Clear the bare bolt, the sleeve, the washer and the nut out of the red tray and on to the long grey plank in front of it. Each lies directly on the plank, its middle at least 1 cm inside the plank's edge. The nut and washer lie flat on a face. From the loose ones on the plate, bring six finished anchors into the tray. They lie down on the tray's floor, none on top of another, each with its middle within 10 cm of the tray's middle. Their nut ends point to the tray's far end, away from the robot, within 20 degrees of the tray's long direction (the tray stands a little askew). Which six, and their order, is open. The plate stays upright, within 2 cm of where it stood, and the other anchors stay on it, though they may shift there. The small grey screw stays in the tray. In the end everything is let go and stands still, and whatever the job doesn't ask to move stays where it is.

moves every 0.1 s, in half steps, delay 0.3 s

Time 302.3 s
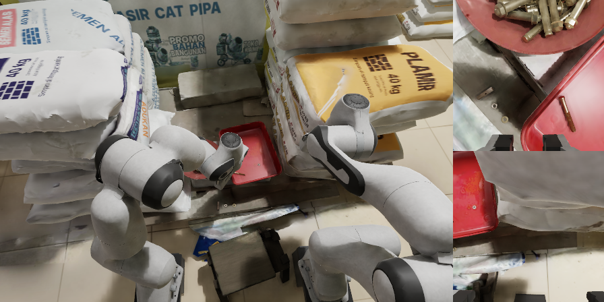C560 R587727376498600501600502505078e592642260 L506782384500600502544498590021e452648324

L523552526498488498500
L516530518500492498500
L514518515502494498500
L513514511
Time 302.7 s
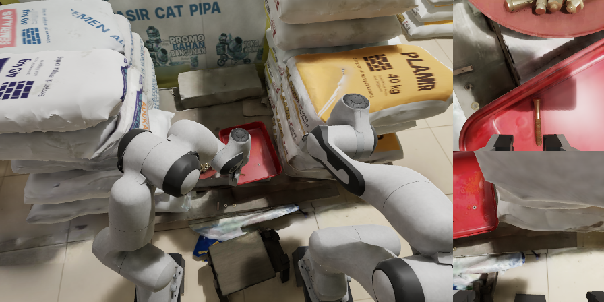C560 R587727376498600501600502505078e592642260 L511791391499600499527501596021e458655332

L511514509
L511516509
L509516507
L507514505
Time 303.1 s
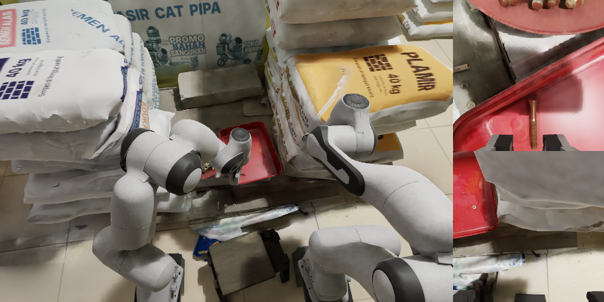C560 R587727376498600501600502505078e592642260 L512792392499600500525500597021e460657334

L502510504
hold
hold
L498494500
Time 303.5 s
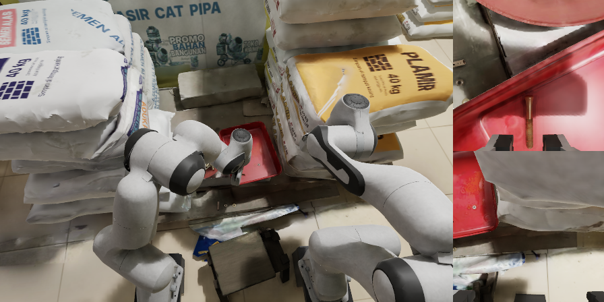C560 R587727376498600501600502505078e592642260 L513794392500600500525500597021e461658334

L498494498
L498494498
L498494496
L498494496
L498494496
L498494496
L498494496
L498494496
L498494496
L498494496
L498496496
L498496496
L498498496
L498500496
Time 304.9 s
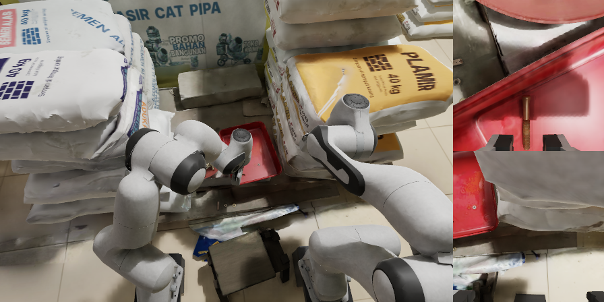C560 R587727376498600501600502505078e592642260 L513794393500600500524500597021e461658335

L498500496
hold
hold
hold
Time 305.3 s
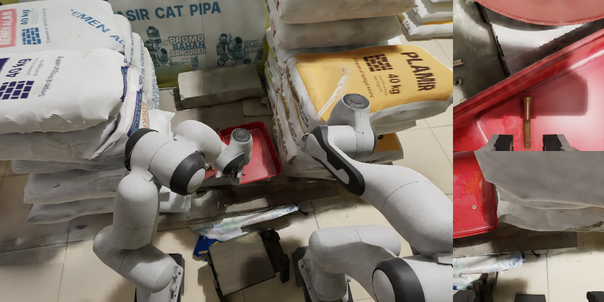C560 R587727376498600501600502505078e592642260 L513794393500600500524500597021e461658334

hold
L500522500
L502544500
L502556500
L504564504
L507562507
L507556511
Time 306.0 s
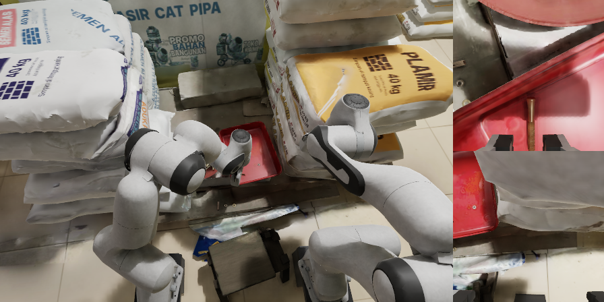C560 R587727376498600501600502505078e592642260 L512795391500600499524501597021e461658335

L508546515
L508538519
L508532521
L510528521
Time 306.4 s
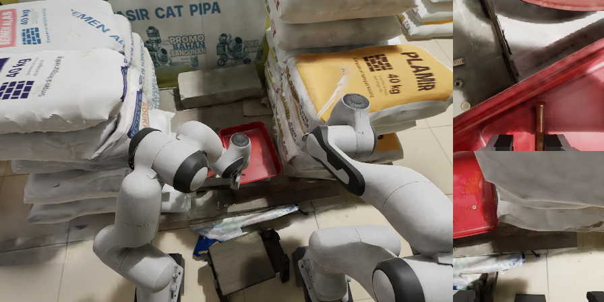C560 R587727376498600501600502505078e592642260 L512800390500600498524502597021e463661337

L510528521
L510528519
L508526517
L507522511
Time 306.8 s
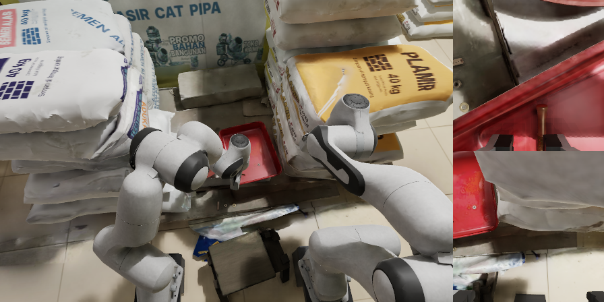C560 R587727376498600501600502505078e592642260 L512801390500600499524501597021e463662338

L505512506500502502495
L502502502500502502495
L500498498500502502494
L498498496498500502495
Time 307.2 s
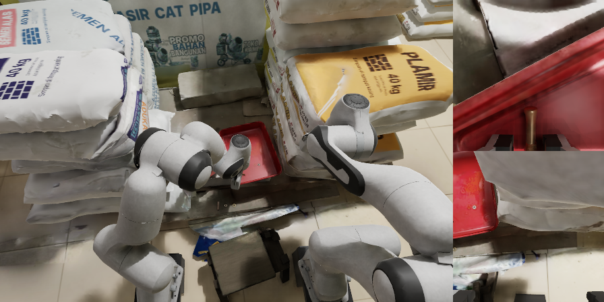C560 R587727376498600501600502505078e592642260 L513804392500600500524500597017e465664339

L496498496498500500495
L496498496498500500495
L496498496498500500495
L496498496498500500495
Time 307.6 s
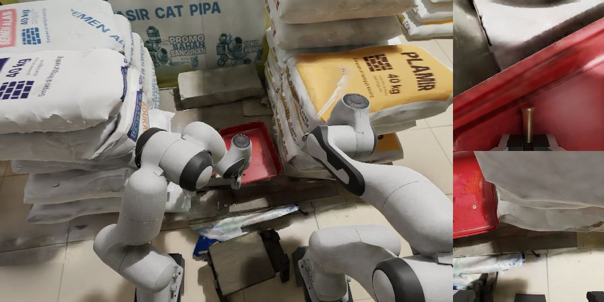C560 R587727376498600501600502505078e592642260 L513804393500600500525500597006e465665339

L496498496498500500507
L496498496
L496498496
L496498496
L496498496
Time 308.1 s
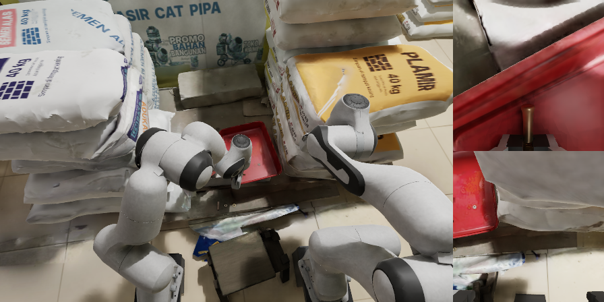C560 R587727376498600501600502505078e592642260 L513804393500600500525500597006e465665339

L496498496
L496498498
L496498498
L498498498
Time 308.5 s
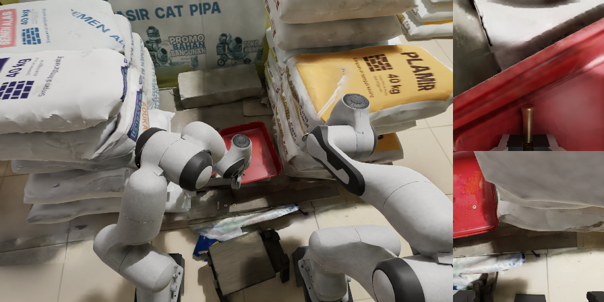C560 R587727376498600501600502505078e592642260 L513804393500600500525500597006e465665340

L498498498
hold
L498478498
L498460498
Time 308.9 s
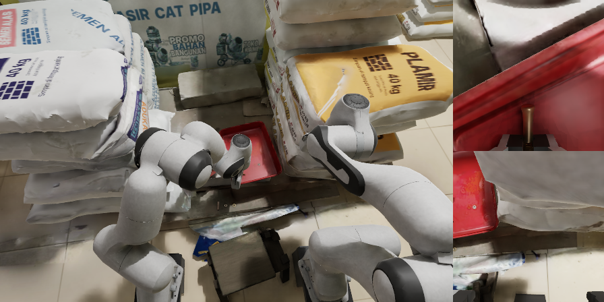C560 R587727376498600501600502505078e592642260 L513804393500600499525501597006e464664340

L491418493502508500500
L489378489502516498500
L457374458504552498500
L424384427504584498500
L395420400504608496500
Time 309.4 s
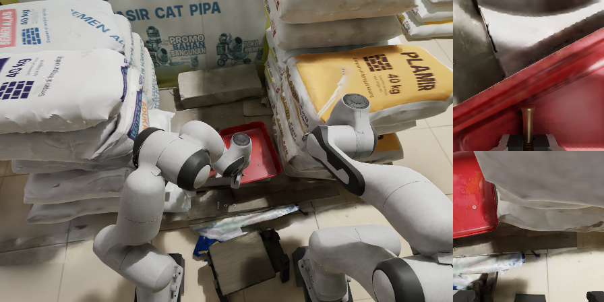C560 R587727376498600501600502505078e592642260 L512801392499600498526502597006e463662338

L378450386504618498500
L375472384506624495500
L380482388506626495500
L393516398505618493500
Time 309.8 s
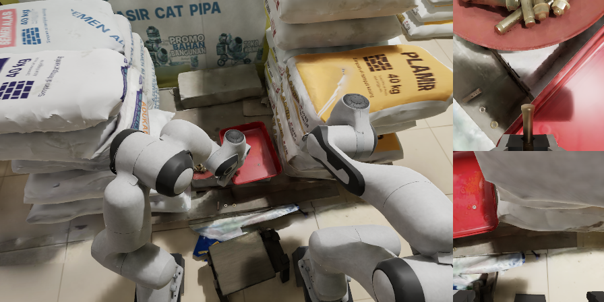C560 R587727376498600501600502505078e592642260 L501788382498600497568504573006e452651329

L404546409508610495500
L439592438507576493500
L472630465505544493500
L501658488501520494500
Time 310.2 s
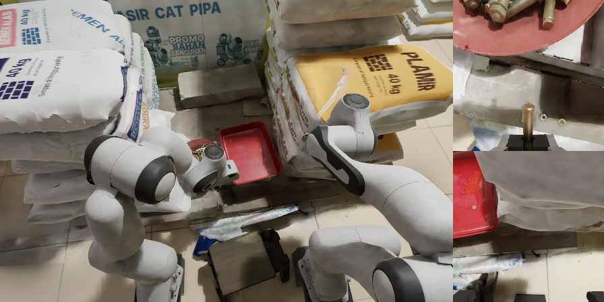C560 R587727376498600501600502505078e592642260 L482791367497600497598503519006e446646325

L518678500500508496500
L523660512
L522634518
L517592524
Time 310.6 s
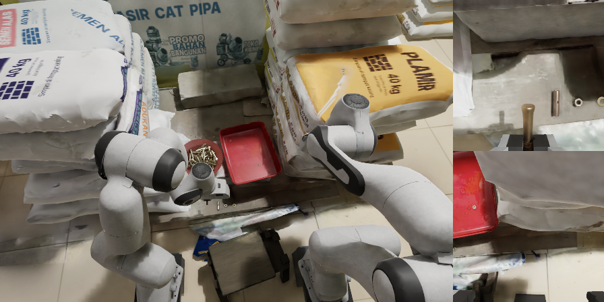C560 R587727376498600501600502505078e592642260 L476807360499600499600501501006e453655334

L515558529506500497500
L513530529508500497500
L515514527508498497500
L515508525508498497500
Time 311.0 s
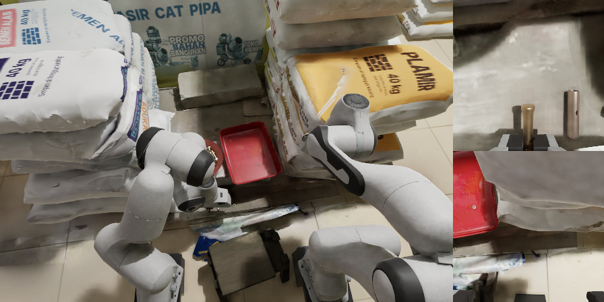C560 R587727376498600501600502505078e592642260 L477825359498600496600502499006e466670344

L514510521508498497500
L514510519508498497500
L514510519508498497500
L514510519508498497500
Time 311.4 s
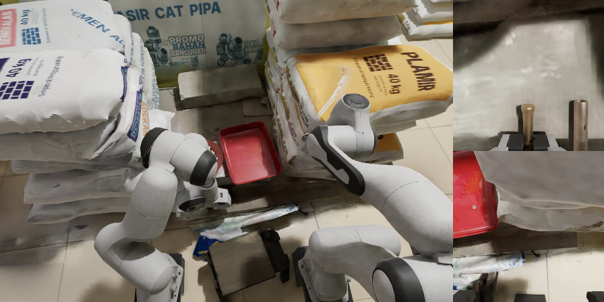C560 R587727376498600501600502505078e592642260 L477826360498600496600502499006e467673345

L514508519508498497500
L514506519508498497500
L512506515506498497500
L507506509
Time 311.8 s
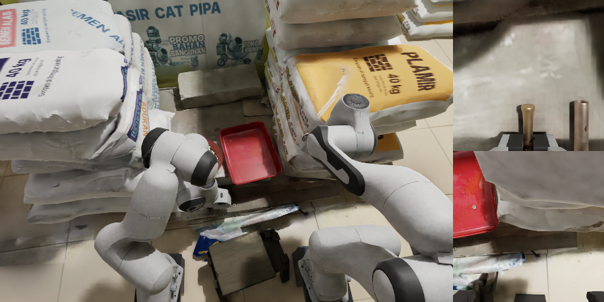C560 R587727376498600501600502505078e592642260 L477827360499600497600501498006e468674345

L504504504
hold
hold
L498496500
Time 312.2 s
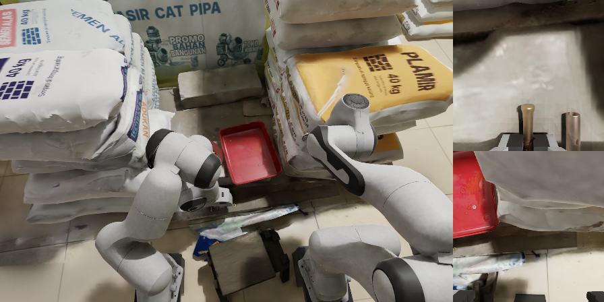C560 R587727376498600501600502505078e592642260 L479828362500600500600500499006e470675345

L498496500
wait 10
L502496498
L502496498
L502496498
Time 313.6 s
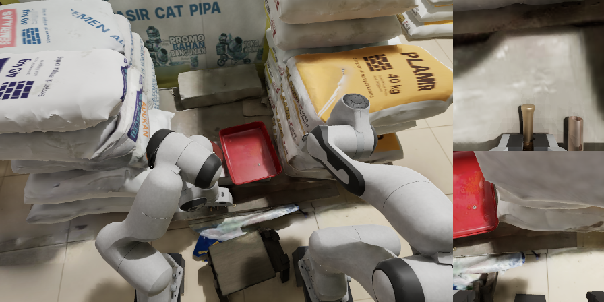C560 R587727376498600501600502505078e592642260 L478828363500600500600500500006e470675345

L502496498500500500514
L502496498500500500512
L502496498500500500507
L502496498
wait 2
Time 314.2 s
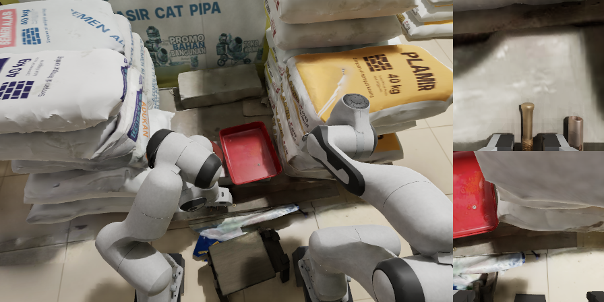C560 R587727376498600501600502505078e592642260 L479828362500600500600500500019e470675345

hold
hold
L498476498
L498452500
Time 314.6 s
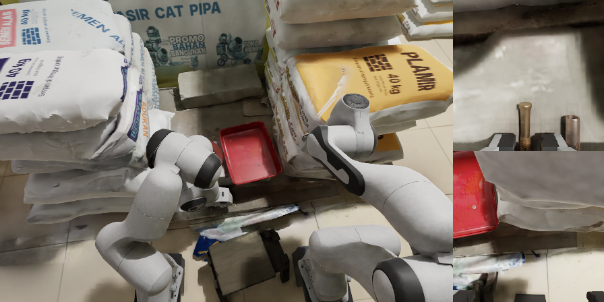C560 R587727376498600501600502505078e592642260 L479827362500600500600500500017e470675345

L498408500
L496372500
L494336501
L490314501
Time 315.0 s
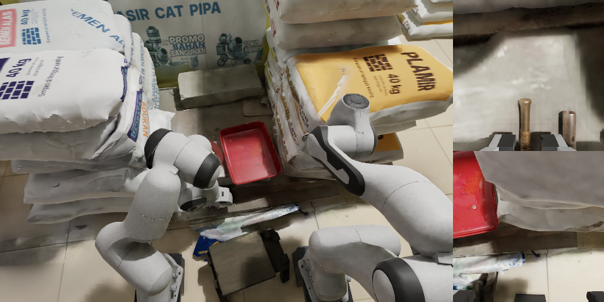C560 R587727376498600501600502505078e592642260 L479824362500600500600500500017e466669342

L484304502
L478304500
L470312497
L467314493502504504500e492422223
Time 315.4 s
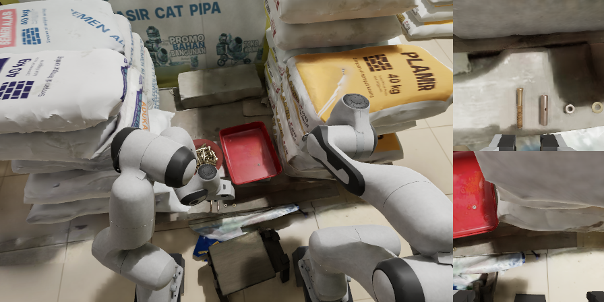C560 R587727376498600501600502505078e592642260 L482801363501600498600499501017e451652330

L463312496504504504500e505452212
L464300500506504503500e498478211
R474502501500500500460 L460292504510504501500
R448502503500500500460 L454296507510502501500
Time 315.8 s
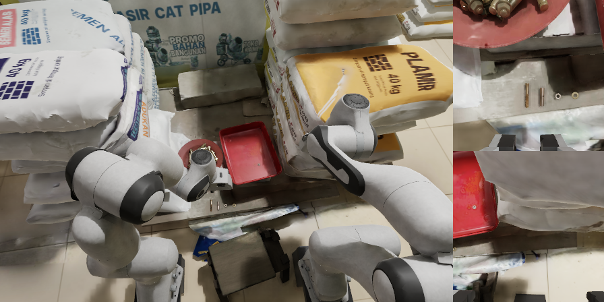C560 R587727376498600501600502505078e592642260 L477778363501600496600500501017e441639302

R398504506500500500460 L437318509510502499500
R358506509500502500478 L421338510506500495500
R328510514 L395374515504500496500
R317514517498502498500 L369400517
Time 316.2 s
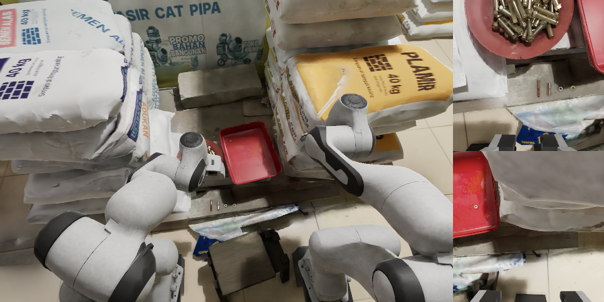C560 R583727376498600501600502506019e592642261 L469749363498600498600502500017e440639268

R313516523 L347428522
R312518527494502499500 L337444523
R334520529494504501500 L355456519
R356520527492504503500 L377464517
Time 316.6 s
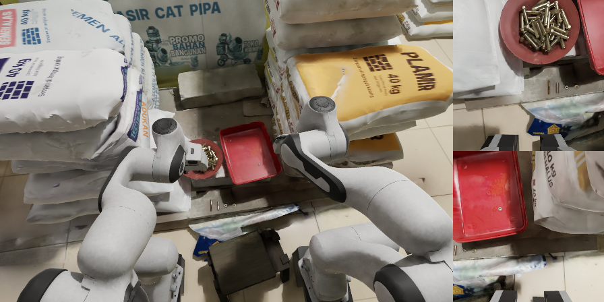C560 R558727375500600503600500507018e591641265 L452733364501600499600499500017e438644252

R406518524492504503500 L425472514
R446514520494504505500 L459476512
R473508515496504504500 L481480512501502506500
R485506510498504504500 L489482511501502506500
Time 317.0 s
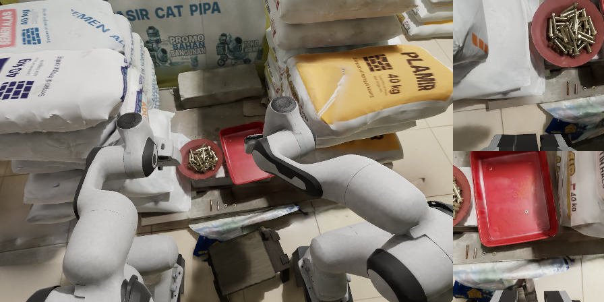C560 R538728377502600502600498507018e588638274 L434730365502600499600498500017e439645250

R487504507 L489482511501502506500
R489504507 L489482511501502506500
R488504505 L491484511
R490504505 L495490509
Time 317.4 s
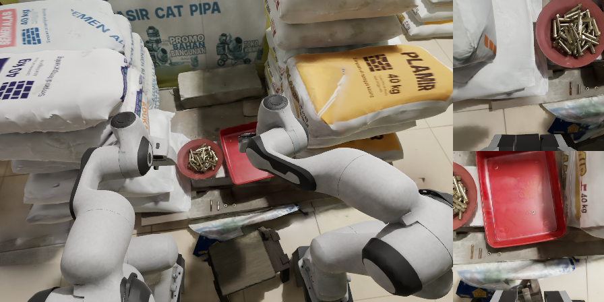C560 R535729378501600501600499507018e587637279 L432729365502600499600498500017e440645250

R492504505 L498496504
R494504503
L502504502
L504504502
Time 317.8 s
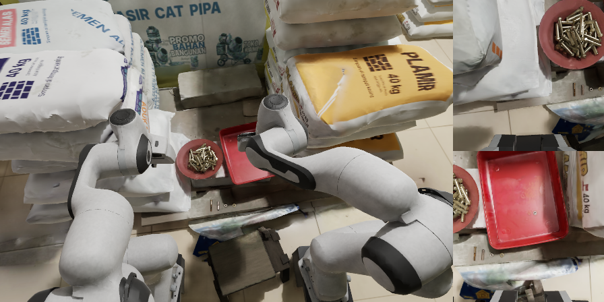C560 R534729379500600501600500505018e587637279 L430727366500600500600500499017e439645250

L502504502
L502504502
L500504502
L500504502
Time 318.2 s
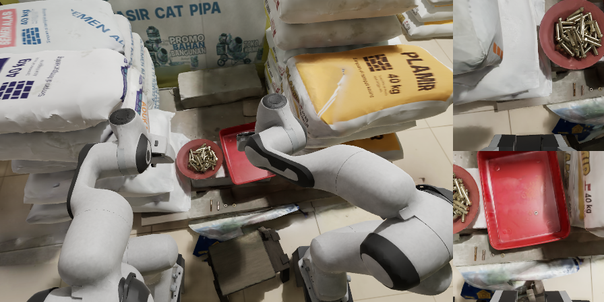C560 R533730380500600500600500505018e586636281 L430727366500600500600500499017e439645250

L500504502
R504498498 L500504502
R504498498 L500504502
R504498498
R504498498
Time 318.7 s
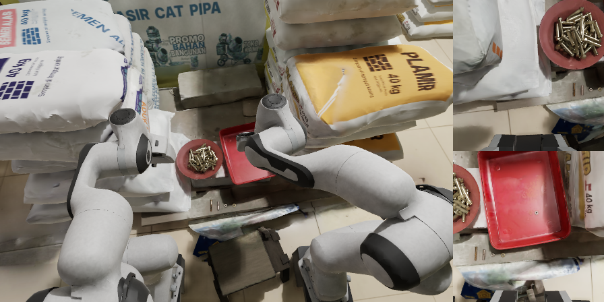C560 R533730379500600500600500506018e586636281 L430727366500600500600500499017e439645250

R504498498
R504498498
R504498498
R504498498
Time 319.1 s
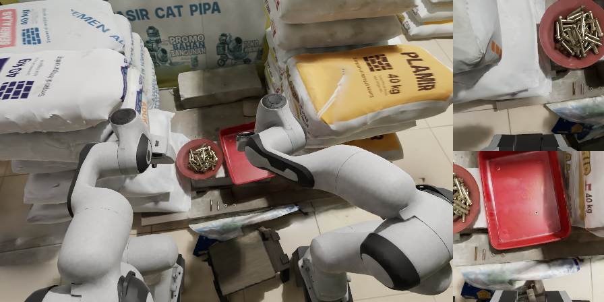C560 R533730379500600500600500506018e587636281 L430727366500600499600500499017e439644251

R496498502e500500504
R477500510498496504500e498496524
R449506527497492508500e496494557
R414516545495486513500e486492598
R382536566491484515500e471496646
R356564585487480513500e445506685
R339596597485480512500e415522708
R330628604486480505500e383544713
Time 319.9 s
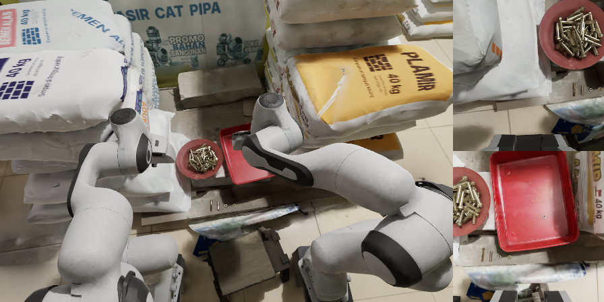C560 R527729381496600502599504509018e586636285 L430727366500600500600500499017e439644251

R328654602492478501500e356570702
R333674596497478494500e339592677
R342684583503476490500e328610644
R358682569509474485500e330622610
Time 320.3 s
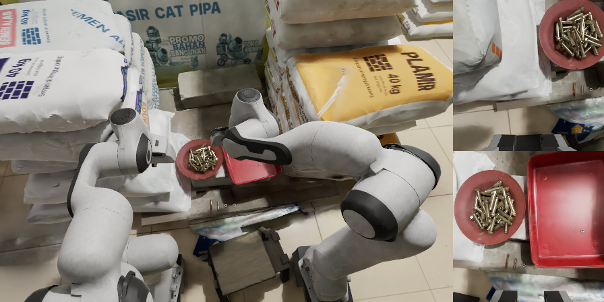C560 R502740392488599497598513518018e575639309 L430727367500600500600500499017e439644251

R377672559512472483500e343624578
R398650549514472484500e364616550
R422622540516474484500e391600531
R449586535513480489500e424576520
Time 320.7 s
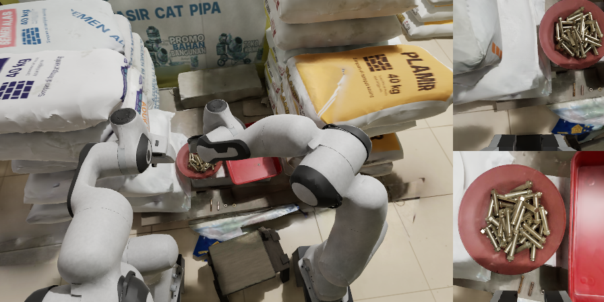C560 R480765399492600497596509527018e555652326 L430727367500600500600500499017e439644251

R475550531509484491500e455548513
R493524529507488493500
R503510526506490495500
R506508521504490496500
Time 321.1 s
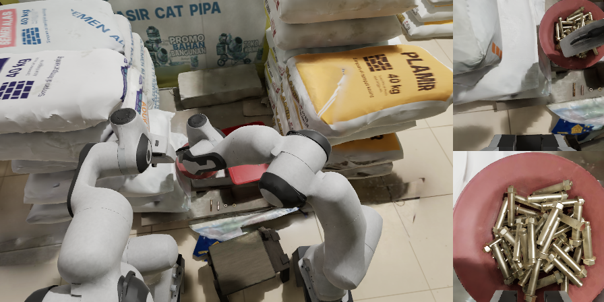C560 R469780400496600501594503534018e542663330 L430727367500600500600500499017e439644251

R506512517503490494500
R505514514503490494500
R505514512501492494500
R501514508502496496500
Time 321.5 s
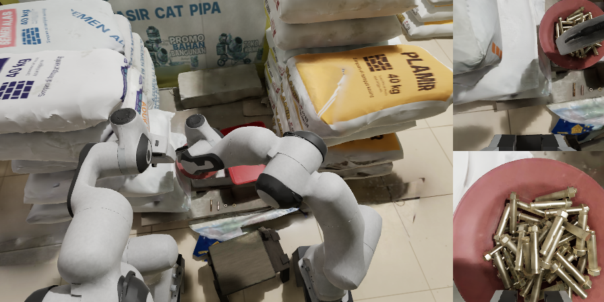C560 R469780402496600503594503535018e540664331 L430727367500600500600500499017e439644251

R498510504
R498506502
hold
hold
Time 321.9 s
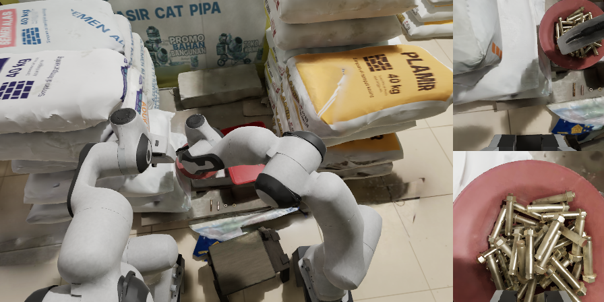C560 R470781404498600504593500538018e540665331 L430727367500600500600500499017e439644251

R502496498
R502496498
R502496498
R502498498
